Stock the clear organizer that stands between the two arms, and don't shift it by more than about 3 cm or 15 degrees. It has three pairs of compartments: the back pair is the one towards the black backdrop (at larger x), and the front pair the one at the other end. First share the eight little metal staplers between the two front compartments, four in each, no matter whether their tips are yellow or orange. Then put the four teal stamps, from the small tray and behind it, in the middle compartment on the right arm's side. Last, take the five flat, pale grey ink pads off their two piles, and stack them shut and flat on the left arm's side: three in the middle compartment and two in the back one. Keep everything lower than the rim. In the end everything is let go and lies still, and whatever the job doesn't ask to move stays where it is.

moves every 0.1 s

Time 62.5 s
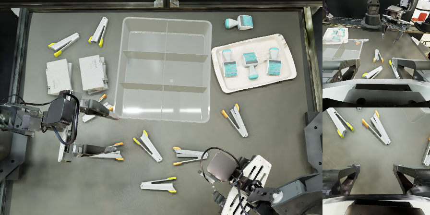C575 R536699257469591527443505418064 L476674282593535488507515599065

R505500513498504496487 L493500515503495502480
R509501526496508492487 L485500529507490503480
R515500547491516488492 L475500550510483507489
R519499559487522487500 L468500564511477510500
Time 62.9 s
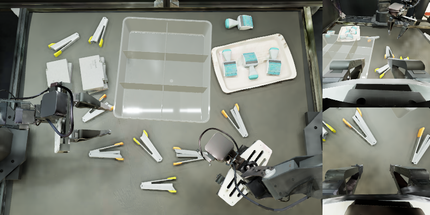C575 R541701268483596524434508425052 L470674294591541503494505600046

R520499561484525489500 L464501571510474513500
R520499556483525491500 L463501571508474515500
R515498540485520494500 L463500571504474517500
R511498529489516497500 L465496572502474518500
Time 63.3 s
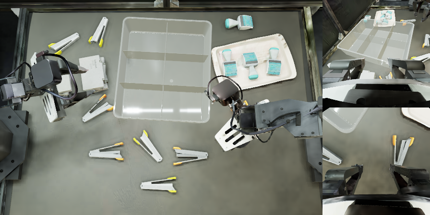C575 R549702288500600509417505445052 L457676319575556534465490593046

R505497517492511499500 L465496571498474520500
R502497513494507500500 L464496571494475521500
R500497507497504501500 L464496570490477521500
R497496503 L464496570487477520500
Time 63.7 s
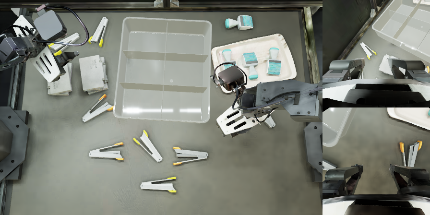C575 R551702292502600502412503453052 L443677343544576547443483580046

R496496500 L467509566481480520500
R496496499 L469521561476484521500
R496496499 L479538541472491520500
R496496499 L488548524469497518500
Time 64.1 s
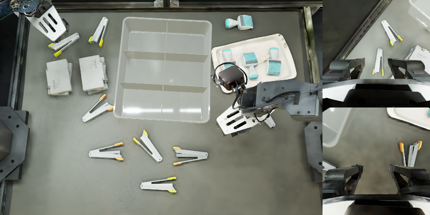C575 R551702292502600502412503453052 L433689361513596525435489575046

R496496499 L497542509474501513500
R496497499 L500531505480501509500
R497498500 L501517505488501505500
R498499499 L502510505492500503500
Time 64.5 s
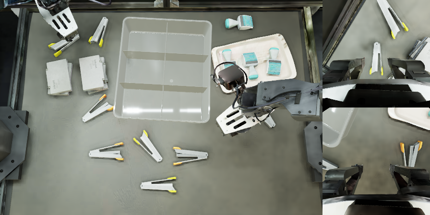C575 R550701292501600502412502453052 L432702361500600501437499578046

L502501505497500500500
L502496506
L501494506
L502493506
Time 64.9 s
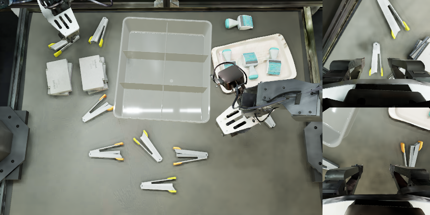C575 R550701292501600502412501453052 L432704361499600498438501578046

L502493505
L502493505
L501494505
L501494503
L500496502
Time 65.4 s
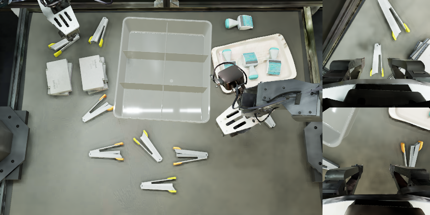C575 R550701292500600502412501453052 L432703362500600498437501578046

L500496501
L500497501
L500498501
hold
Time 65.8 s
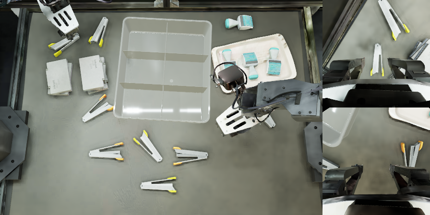C575 R550701292500600502412501453052 L432702362500600499437501578046

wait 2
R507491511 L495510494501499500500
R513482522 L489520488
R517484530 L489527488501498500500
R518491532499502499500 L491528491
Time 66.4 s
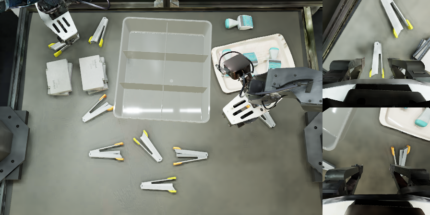C575 R554697298500600502413501451052 L431707361502600502437500578046

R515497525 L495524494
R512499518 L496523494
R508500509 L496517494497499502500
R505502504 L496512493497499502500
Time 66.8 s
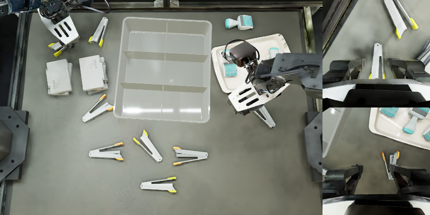C575 R557696303500600502413501452052 L430711361503600503437500577046

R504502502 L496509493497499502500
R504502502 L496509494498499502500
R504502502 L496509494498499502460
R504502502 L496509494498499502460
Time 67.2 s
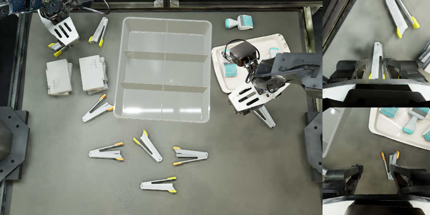C575 R557696304500600502412501452052 L430712360502600502436499577024

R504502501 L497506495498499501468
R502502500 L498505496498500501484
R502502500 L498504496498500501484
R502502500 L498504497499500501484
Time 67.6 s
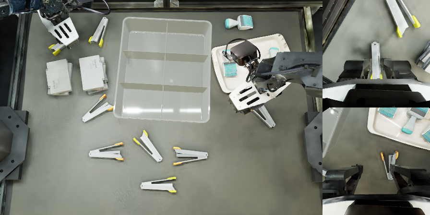C575 R557696304501600502412501452052 L430712360502600502436499577016

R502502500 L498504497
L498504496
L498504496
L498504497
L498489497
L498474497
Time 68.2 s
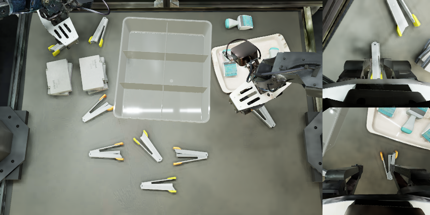C575 R558696304501600501412501452052 L429712359500600500436500577016

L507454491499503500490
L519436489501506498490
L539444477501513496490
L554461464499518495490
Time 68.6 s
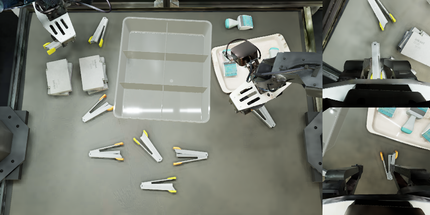C575 R558696304501600501412501452052 L434697352500600497442503582016

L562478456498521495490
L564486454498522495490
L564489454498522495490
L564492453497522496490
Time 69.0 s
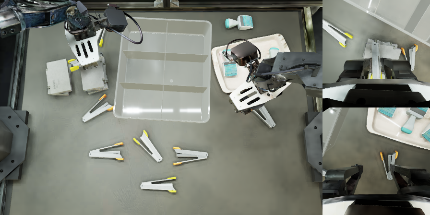C575 R558696304501600501412501452052 L455694335501600492464508593016

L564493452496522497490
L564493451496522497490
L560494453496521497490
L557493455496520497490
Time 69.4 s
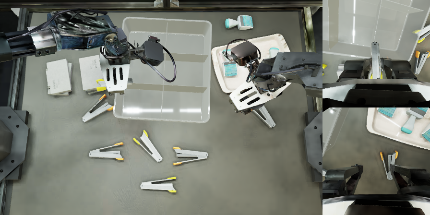C575 R558696304501600501412501452052 L474695318499599486487514598016

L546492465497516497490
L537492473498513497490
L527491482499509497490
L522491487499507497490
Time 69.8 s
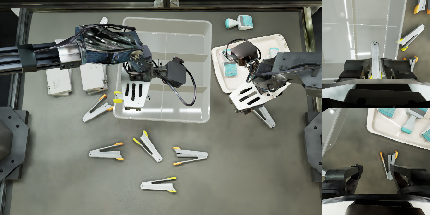C575 R558696304501600501412501452052 L484695309497598483500517599016

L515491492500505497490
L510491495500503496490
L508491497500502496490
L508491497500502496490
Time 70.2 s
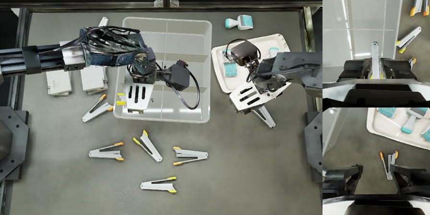C575 R558696304501600501412501452052 L486695308497598482502518598016

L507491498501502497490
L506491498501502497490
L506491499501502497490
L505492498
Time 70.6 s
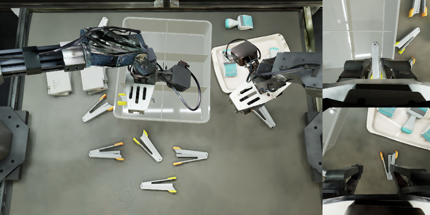C575 R558696304501600501412501452052 L487694307498598483503517598016

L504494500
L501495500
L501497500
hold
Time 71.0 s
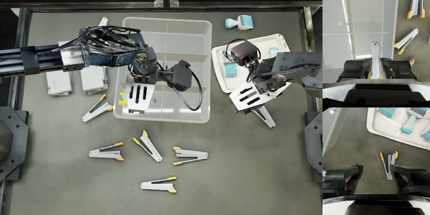C575 R558696304501600501412501452052 L488693307499599483504517598016

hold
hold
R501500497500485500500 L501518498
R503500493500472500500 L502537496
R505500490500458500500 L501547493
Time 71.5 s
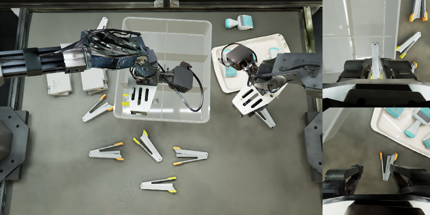C575 R558697303501600501425502433052 L490698307502599484504516599016

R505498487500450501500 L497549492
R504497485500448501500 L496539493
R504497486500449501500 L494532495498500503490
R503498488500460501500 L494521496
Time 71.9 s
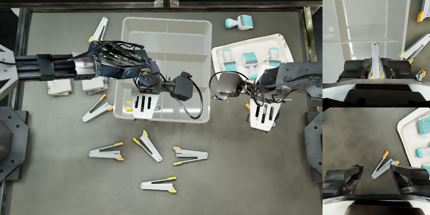C575 R559697299501600501480501402052 L490707306502599484505516599016

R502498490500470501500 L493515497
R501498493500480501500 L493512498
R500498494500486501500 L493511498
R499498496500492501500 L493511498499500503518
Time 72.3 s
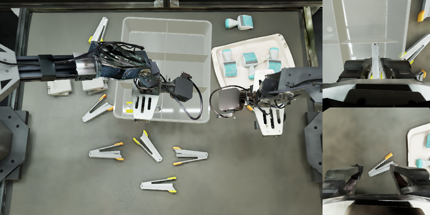C575 R560697297500600501504501400052 L490708305502599483505517598017

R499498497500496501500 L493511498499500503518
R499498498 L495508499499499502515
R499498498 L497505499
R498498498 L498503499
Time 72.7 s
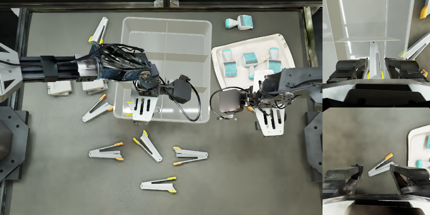C575 R560697296500600501506501400052 L489710305500598482505518598033

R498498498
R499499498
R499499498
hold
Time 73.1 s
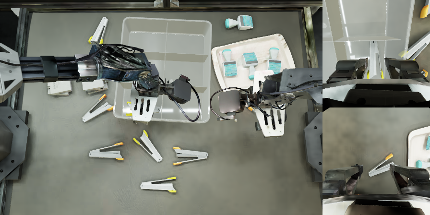C575 R559696296499600502507502400052 L489710305500598482505518598033

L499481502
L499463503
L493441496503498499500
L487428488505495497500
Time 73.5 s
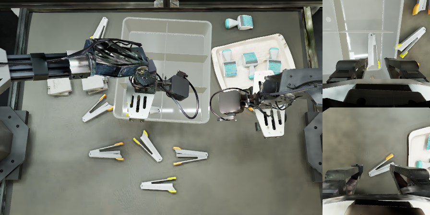C575 R559696296499600501507501400052 L486700304498599483502517599033

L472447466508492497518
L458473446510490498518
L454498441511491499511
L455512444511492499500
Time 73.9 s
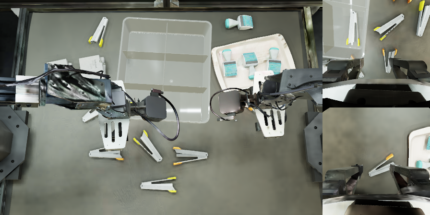C575 R559696296499600501507501400052 L471691287501600494488506599051

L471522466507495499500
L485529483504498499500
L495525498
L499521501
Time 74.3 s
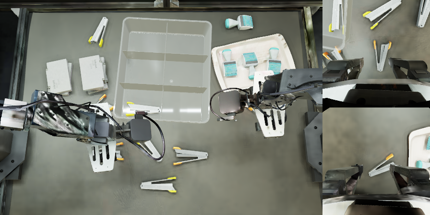C575 R559696296499600501507501400052 L466699280502600498484502599051

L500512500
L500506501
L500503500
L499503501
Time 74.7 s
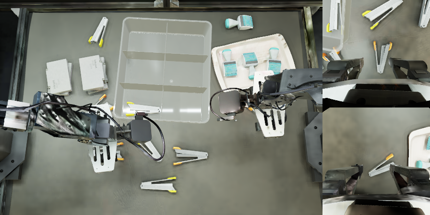C575 R559696296499600501507501400052 L466701280502600499484502599051

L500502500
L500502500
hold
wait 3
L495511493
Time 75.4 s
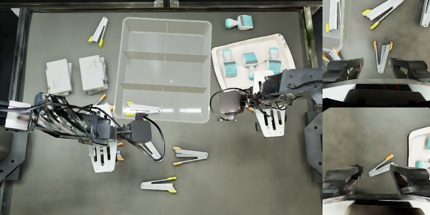C575 R559696296499600501507501400052 L465702280502600499484501599051

L489521485
L489526487
L494526492
L497521498
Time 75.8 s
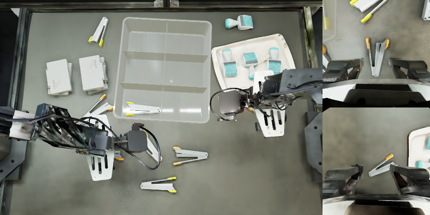C575 R559696296499600501507501400052 L463710276502600499485501599051

L498517500
L498509500
L498505500
L499502500500500501460
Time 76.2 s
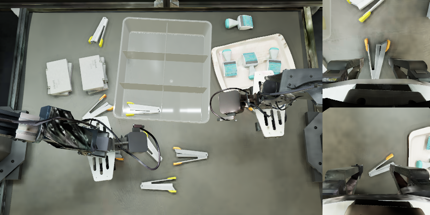C575 R559696296499600501507501400052 L463714276502600499485501599045

L498501500500500501460
L499500500500500501462
L499500501500500501480
L498501502500500501480
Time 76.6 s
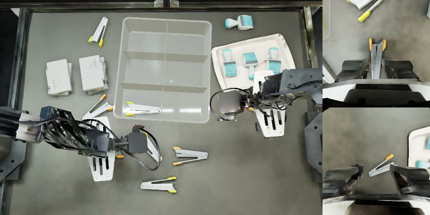C575 R559696296499600501507501400052 L463714276502600499485501599020

L499500501500500501480
L500484501
L499468501
L511447513502502498490
L522434524503504497490
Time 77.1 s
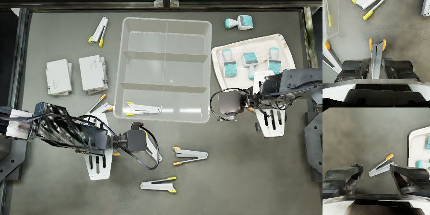C575 R559696296499600501507501400052 L462703278498600501487499599020

L534449545506507497490
L542468561508508498490
L545484567509508498490
L544491567509508499490
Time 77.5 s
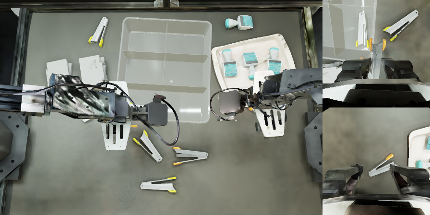C575 R559696296499600501507501400052 L476694297499600510498490600020

L536494553508507498490
L528494541506505498490
L520494526504504498490
L516493519503503497490
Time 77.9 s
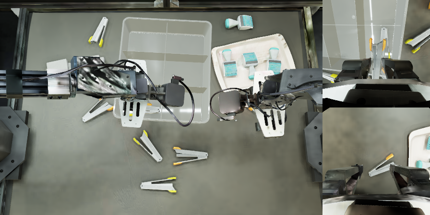C575 R559696296499600501507501400052 L484694309499599516504484599020

L511493512502502497490
L508493507501501497490
L506493505
L505493504
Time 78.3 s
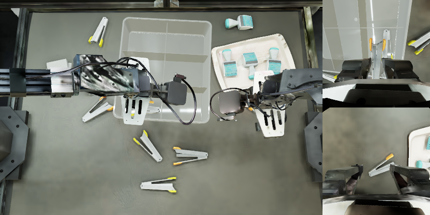C575 R559696296499600501507501400052 L485694311500599517505483598020

L505493504
L505493504
L505494503
L504494502
L502496501
